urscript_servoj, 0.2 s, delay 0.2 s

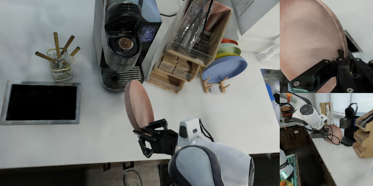R joints 1 -35 -11 -161 52 141 -102, 431 25 209, 46 53 -71, -80 60 -7, 11. Camera 300 201 864, 36 -27 -89, -10 -96 25
servoj([0.0192, -0.6051, -0.1979, -2.8035, 0.9029, 2.4547, -1.7885])
rq_move(224)

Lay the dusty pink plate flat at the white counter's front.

servoj([0.2311, -0.5207, 0.0413, -2.8246, 0.7844, 2.6353, -1.9737])
rq_move(255)
